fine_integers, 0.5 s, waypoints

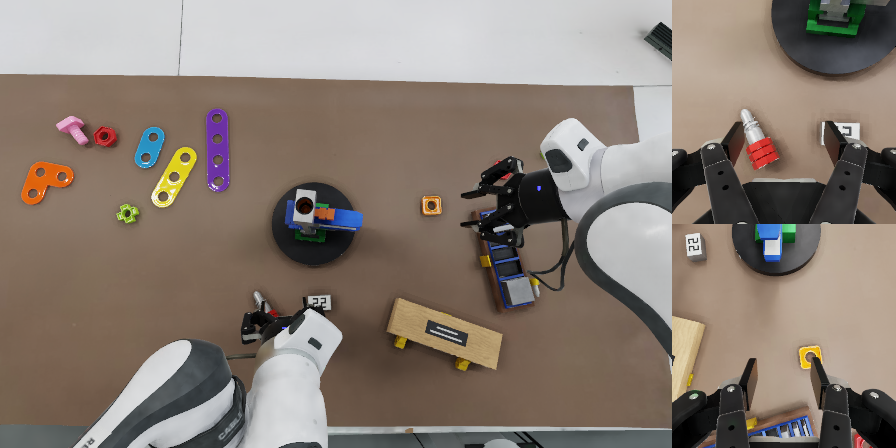R 574 -233 201, 2 45 -89, 100 -10 -2, 49. L 406 96 101, 39 15 -91, 8 -99 -12, 74. Camera 459 9 765, 16 -2 -99, 0 -100 2
57433,-23338,20073,-20580,-18610,-4679,4896,40640,9557,10120,-29400,-796,-6094,7438

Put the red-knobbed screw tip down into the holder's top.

56185,-24107,20208,-20683,-18599,-4405,4847,35436,12349,6920,-26985,-7713,-9131,7469
